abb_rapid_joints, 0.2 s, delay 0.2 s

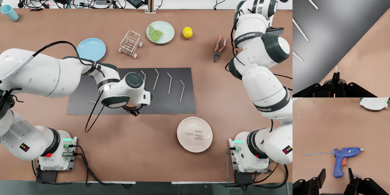R joints -145 -73 112 -77 37 76 133, 527 -657 93, -66 -15 -74, -22 98 0, 54. L joints -36 7 -32 -142 7 139 -26, 173 132 85, -4 14 -99, -73 -68 -7, 3. Camera -105 33 1017, 36 0 -93, 1 -100 0
T_ROB_R: MoveAbsJ [-145.1,-73.1,112.0,-76.9,36.8,76.4,132.8], vmax, fine, tool0;
T_ROB_R: g_MoveTo 54.4;
T_ROB_L: MoveAbsJ [-35.8,7.3,-31.8,-142.4,7.1,139.4,-26.3], vmax, fine, tool0;
T_ROB_L: g_MoveTo 3.2;

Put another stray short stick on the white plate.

T_ROB_R: g_MoveTo 53.9;
T_ROB_L: MoveAbsJ [-41.8,17.9,-32.7,-128.1,15.4,131.6,-27.2], vmax, fine, tool0;
T_ROB_L: g_MoveTo 0.2;
